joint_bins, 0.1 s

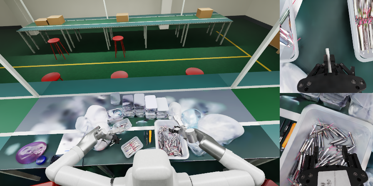R joints 112 85 -117 -130 112 38 -32, 420 -233 190, 62 23 -75, 35 -94 0, 50. L joints -104 73 125 -107 -52 33 -38, 386 257 70, 19 -39 -90, -90 -44 1, 6. Camera -68 36 1161, 69 1 -72, -2 -100 -3

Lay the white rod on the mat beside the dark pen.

128 128 128 128 128 128 128 181 129 124 125 127 116 137 136 0
